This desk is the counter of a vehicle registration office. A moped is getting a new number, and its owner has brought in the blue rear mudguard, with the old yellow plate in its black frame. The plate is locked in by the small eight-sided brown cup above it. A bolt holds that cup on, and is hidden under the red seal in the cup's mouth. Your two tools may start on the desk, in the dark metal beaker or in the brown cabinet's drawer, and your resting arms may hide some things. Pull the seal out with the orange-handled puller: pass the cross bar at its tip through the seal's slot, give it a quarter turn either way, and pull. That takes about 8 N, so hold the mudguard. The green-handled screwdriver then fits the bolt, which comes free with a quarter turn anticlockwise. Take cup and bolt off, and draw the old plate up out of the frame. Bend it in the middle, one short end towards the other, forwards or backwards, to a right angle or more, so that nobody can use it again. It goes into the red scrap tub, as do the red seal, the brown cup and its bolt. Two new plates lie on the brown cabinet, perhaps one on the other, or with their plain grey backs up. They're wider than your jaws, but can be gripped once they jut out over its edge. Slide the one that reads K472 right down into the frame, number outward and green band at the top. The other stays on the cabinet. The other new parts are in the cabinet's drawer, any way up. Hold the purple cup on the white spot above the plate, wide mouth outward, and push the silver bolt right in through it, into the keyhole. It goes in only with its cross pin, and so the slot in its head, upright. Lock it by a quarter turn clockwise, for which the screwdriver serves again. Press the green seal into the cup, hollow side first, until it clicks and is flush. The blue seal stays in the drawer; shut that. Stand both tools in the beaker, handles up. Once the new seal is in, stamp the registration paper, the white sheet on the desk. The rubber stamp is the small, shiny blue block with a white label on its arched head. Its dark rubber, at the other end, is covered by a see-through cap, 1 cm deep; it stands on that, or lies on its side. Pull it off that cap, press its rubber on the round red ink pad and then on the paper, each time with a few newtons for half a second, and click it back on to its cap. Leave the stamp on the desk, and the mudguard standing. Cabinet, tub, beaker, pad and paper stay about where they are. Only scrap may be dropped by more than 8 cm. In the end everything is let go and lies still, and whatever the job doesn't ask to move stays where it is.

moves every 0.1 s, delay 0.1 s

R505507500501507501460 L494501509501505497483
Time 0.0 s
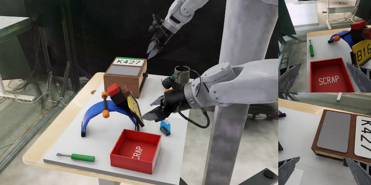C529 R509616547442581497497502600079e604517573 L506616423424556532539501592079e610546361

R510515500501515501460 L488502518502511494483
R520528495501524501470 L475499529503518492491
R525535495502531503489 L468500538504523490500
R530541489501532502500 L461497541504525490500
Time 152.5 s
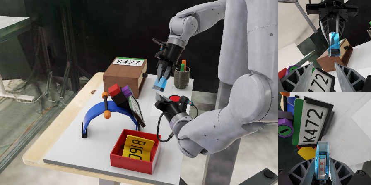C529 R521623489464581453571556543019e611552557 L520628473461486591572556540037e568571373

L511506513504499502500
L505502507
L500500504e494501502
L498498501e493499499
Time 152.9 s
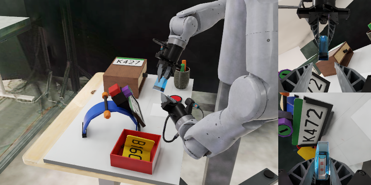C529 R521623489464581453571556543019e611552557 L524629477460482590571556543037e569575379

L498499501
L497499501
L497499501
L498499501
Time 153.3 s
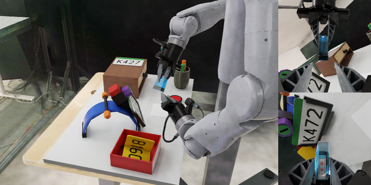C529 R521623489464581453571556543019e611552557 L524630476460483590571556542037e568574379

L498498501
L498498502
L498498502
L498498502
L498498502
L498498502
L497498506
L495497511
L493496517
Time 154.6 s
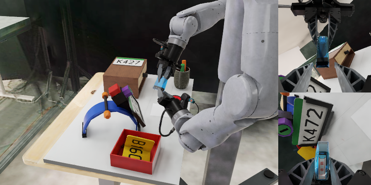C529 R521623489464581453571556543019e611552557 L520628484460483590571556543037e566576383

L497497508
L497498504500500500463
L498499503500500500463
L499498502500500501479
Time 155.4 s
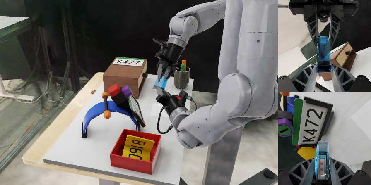C529 R521623489464581453571556543019e611552557 L519628486459483590571556543020e564576384

hold
hold
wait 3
R501498501
R502496502
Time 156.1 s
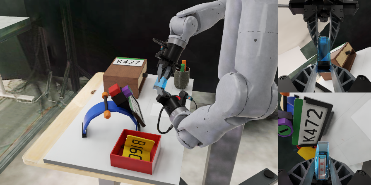C529 R521622489464581453571556543019e611551557 L519628486460483590571556543020e563576383

R504492504
R505489506
R509491512502501499490
R512494517503501497490
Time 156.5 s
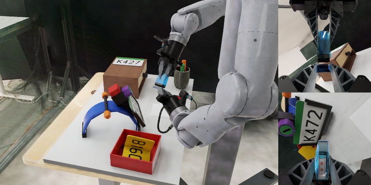C529 R523619492464581454572556542019e612547559 L520627487460482590571556542020e563576383

R517514528508502493490
R519531537513504489490
R521538539513505488490
R519537538513504489490
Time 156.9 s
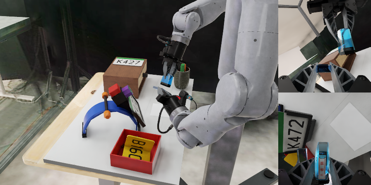C529 R531628505473591467580540545019e613544561 L520627486460483590571556542020e563576383

R519538538513504488490
R518537536512505488490
R517536536512505489490
R518536536513505489490
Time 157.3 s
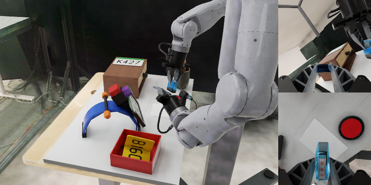C529 R539643520489598486587516546019e611548559 L520627486460483590571556542020e563576383

R516535532511505490490
R513534527509504491490
R506529516505502495490
R501524504
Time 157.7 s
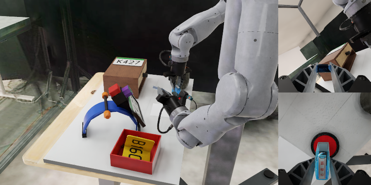C529 R545655531500600499590501543019e609553557 L520627486460483590571556542020e563576383

R499515500
R500509500
R499505501
R501505501
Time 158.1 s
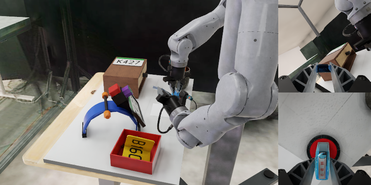C529 R544660531500600499591500542019e608556554 L520627486460483590571556542020e563576383

R502505501
R502505501
R502505501
R502505501
R503504501
R503504501
R503504501
R503504501
R503504501
R503504501
R503504501
R503504501
R503504501
R503504501
R503504501
R503498501
R503492501
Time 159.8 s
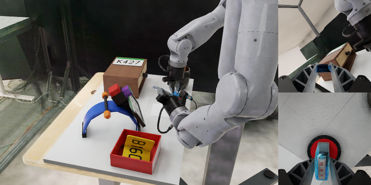C529 R544661531500600499591501542019e608556554 L520627486460483590571556542020e563576383

R503486501
R501483503
R493488489
R486493475
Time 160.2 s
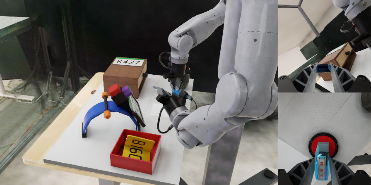C529 R544656530500600500591500542019e608555555 L520627486460483590571556542020e563576383

R476500459
R472504453
R475509457
R478511463
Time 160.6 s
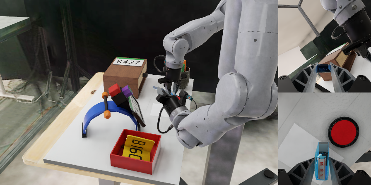C529 R535657513500600500591500542019e602563548 L520627486460483590571556542020e563576383

R488516480
R495518492e489505494
R500514500e492501499
R499508502
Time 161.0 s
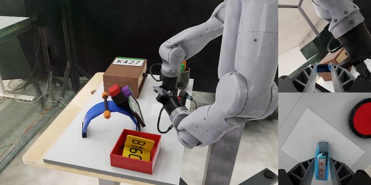C529 R533663508500600499591500543019e597568542 L520627486460483590571556542020e563576383

R498505502
R499504501
R500503501
R500503501
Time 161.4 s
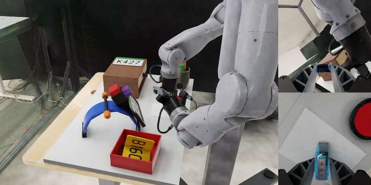C529 R532664508500600499591500542019e596568542 L520627486460483590571556542020e563576383

R499503501
R499503501
R500503501
R500503501
R500503501
R499503501
R499503501
R500503501
R500503501
R500503501
R500503501
R500503501
R500503501
R500504501
R500505501
R500505501
R500505501
R500505501
R500505501
R500504501
R500504501
R500501501
R500497501
R500494501
R500492502
R501487502
R500483502
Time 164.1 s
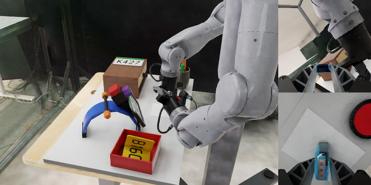C529 R532660508500600499591500542019e597566545 L520627486460483590571556542020e563576383

R497470496495498505490e507484520
R494458491490496510490e514476527
R493450492488495513490
R494449489486495514490
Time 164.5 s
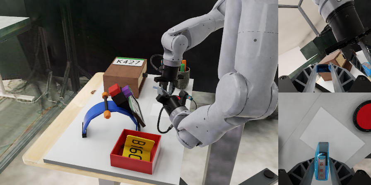C529 R529644503488598485588517545019e601559552 L520627486460483590571556542020e563576383

R495449488486494515490
R495450488486494514490
R496453489486494513490
R495454490487494514490
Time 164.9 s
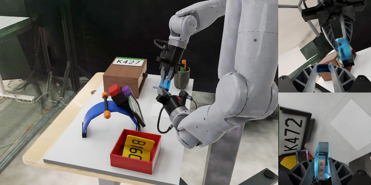C529 R525623495469587461577547544019e608548560 L520627486460483590571556542020e563576383

R497476493492496508490
R498497495498498503490
R497505495
R497505496
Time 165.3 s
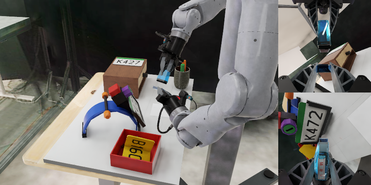C529 R524617492464581453571556543019e611542563 L520627486460483590571556542020e563576383

R497504499
R498502500
hold
hold
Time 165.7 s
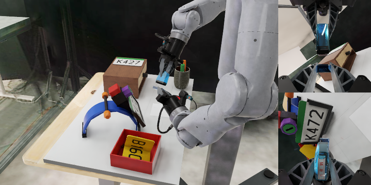C529 R523618491464581453571556543019e610544562 L520627486460483590571556542020e563576383

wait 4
R499502500
R499504500
R499504499
R498503498
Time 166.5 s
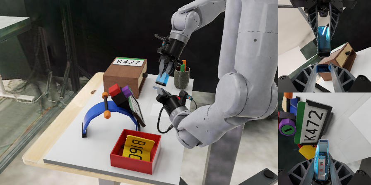C529 R523619492464581454571556543019e610545562 L520627486460483590571556542020e563576383

R498503498
R498504497
R498505498
R497506498
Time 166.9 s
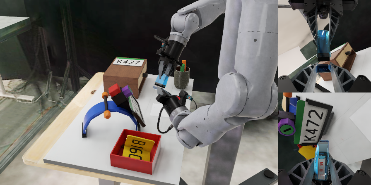C529 R522620490464581453570556543019e610547561 L520628486460483590571556542020e563576383

R497506497
R497506497
R498505498
R498504499
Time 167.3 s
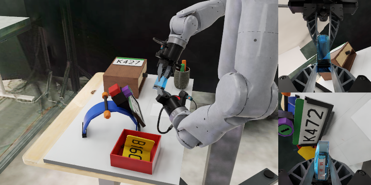C529 R521622489464581453570556543019e609549559 L519628486460483590571556542020e563576383

R499503499
R499503499
R500502500 L501499502
L501498502
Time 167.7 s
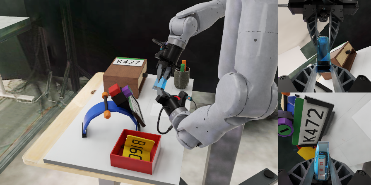C529 R521623489464581453570557543019e609550559 L519628486459483590571557542021e563576383

L501498502
L501498502
L501498502
L501498502
L501498502
L501498502
L501498502
L501498501
L501498501
L501499502
L501499502
L501498502501501500517
L501498502501501500517
L503501494500500500513
L503506483
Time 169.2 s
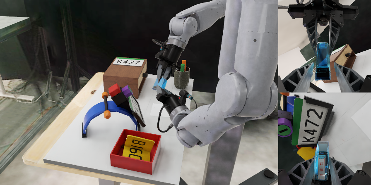C529 R521623489464581453571556543019e609550559 L520626487461481590571556543036e563575383

L508509470
L512510461
R501509497504499497490 L509506454496500496500
R503518493508498494490 L506500452494500494500e497476457
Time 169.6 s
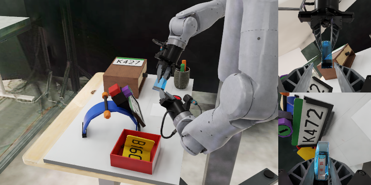C529 R522625489466583456572553545019e607553557 L523627475461482590572555542036e564571374

R502527485512496492490 L503494449494500493500e494469453
R502534481516495489490 L504493449494501492500
R501536477517495488490 L503493453494501493500
R500535476517495489490 L503495459494501495500
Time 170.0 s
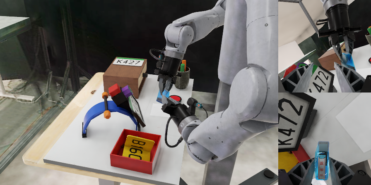C529 R525640485483596476575528560019e598564547 L524622457460492591578550538036e562561360

R500536475517495489490 L502498469496500496500
R501537475516495488490 L501501477496500497500
R499531481510497492490 L501503486497500498500
R497526487505498497490e476505482 L500504491
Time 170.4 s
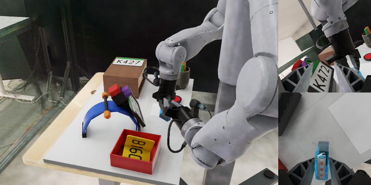C529 R527655478499600498574502568019e585573533 L524620449461496592580548536036e561554353

R498519495e484500495 L501505495
R498511499 L501505495
R498505501 L500505495
R499503500 L500505495
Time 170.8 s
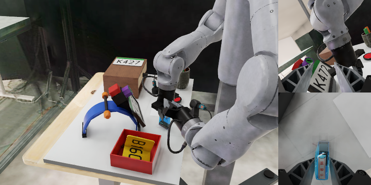C529 R526661477500600500573500568019e580574530 L525620449461496592580548536036e561553352

R499501499500500500520 L500505495
R499500499500500500520 L500505495e494498499
R499500500500500500516 L500505495e493498499
R499500500e493496505 L497503496
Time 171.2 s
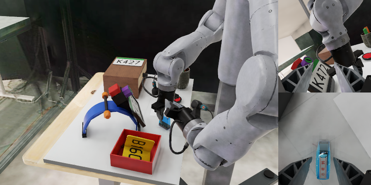C529 R526661477500600500573500568037e580574530 L526621449461496592581547536036e561553352

R500493500e492495508 L495502496
R498487503 L495502496
R498477503 L495502497
R500470503 L495502497
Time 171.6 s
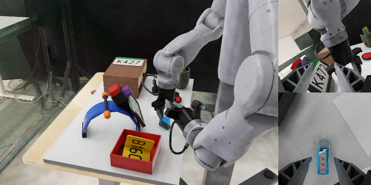C529 R527657477500600501573499568038e578572533 L526621449461497592581547536036e560553352

R501465508 L496502497
R503464513e495484526 L496502497
R503467516e493481528 L496502497
R501470518 L496502497
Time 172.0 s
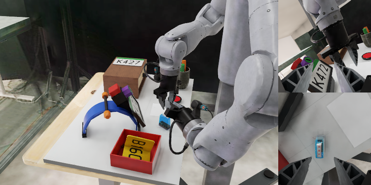C529 R528643480500600500573500568038e578568540 L526621449461497592581547536036e560553352

R501478513 L496502497
R501485508 L497502497e493499500
R500493504e492490510 L498501498e493499501
R499497502e491491508
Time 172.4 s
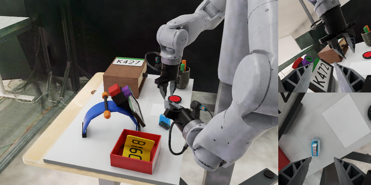C529 R530636483500600500573500568038e577564545 L525621448461497592580548536036e559553352

R497498503
hold
hold
hold
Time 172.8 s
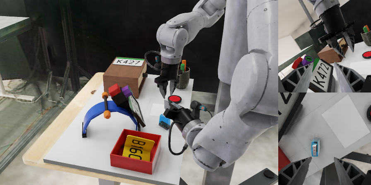C529 R529636484500600500573500568038e576562546 L525621448461497592580548536036e558553352

hold
hold
hold
hold
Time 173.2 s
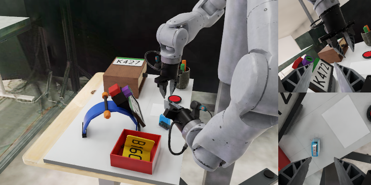C529 R529636484500600500573500568038e576562546 L525621448461497592580548536036e558553352

hold
hold
hold
hold
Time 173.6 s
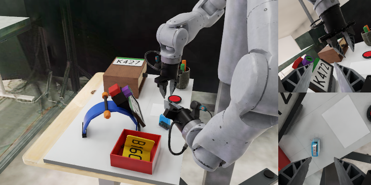C529 R529636484500600500573500568038e576562546 L525621448461497592580548536036e558553352

hold
hold
hold
hold
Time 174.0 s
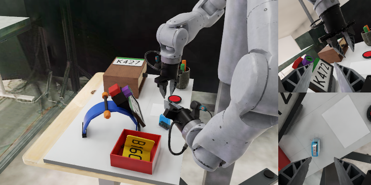C529 R529636484500600500573500568038e576562546 L525621448461497592580548536036e558553352

done
